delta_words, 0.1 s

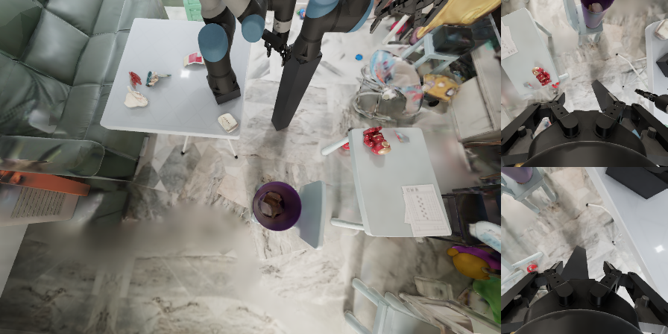R 124 636 715, 0 100 1, -76 -1 65, 85. L 427 370 515, -1 100 -2, -94 -1 33, 85. Camera 1483, -1 98 22, 100 1 0

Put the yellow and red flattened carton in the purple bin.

R left 18 up 4 away 50 ccw 11 open 1 L right 0
